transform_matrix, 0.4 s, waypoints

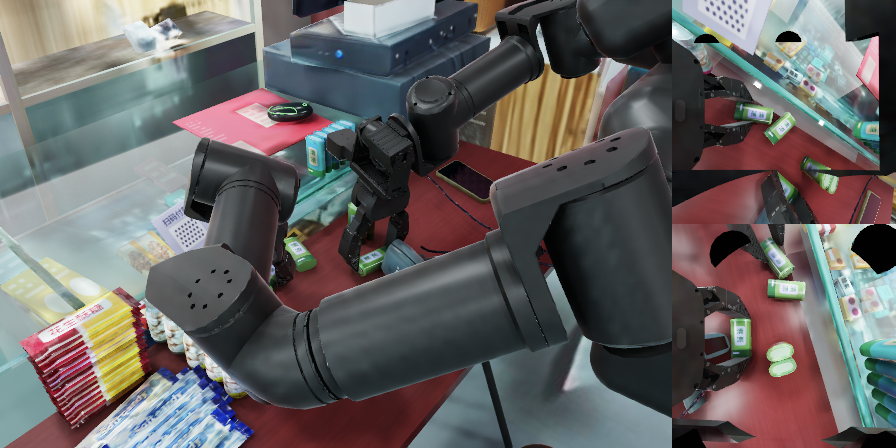R 445 -82 12, 12 -3 -99, -27 -96 0, 77. L 546 82 23, 30 -33 -90, -84 -53 -9, 41. Camera -69 622 694, 53 -63 -57, -76 -65 0
right matrix: 0.956 -0.267 0.119 0.445 -0.265 -0.964 -0.032 -0.082 0.124 -0.001 -0.992 0.012; gripper: 0.077
left matrix: 0.450 -0.840 0.303 0.546 -0.780 -0.535 -0.326 0.082 0.436 -0.090 -0.895 0.023; gripper: 0.041

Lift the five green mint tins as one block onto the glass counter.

right matrix: 0.957 -0.264 0.117 0.463 -0.263 -0.964 -0.032 -0.085 0.121 0.000 -0.993 0.018; gripper: 0.068
left matrix: 0.328 -0.911 0.251 0.516 -0.837 -0.404 -0.370 0.092 0.439 -0.089 -0.894 0.033; gripper: 0.030
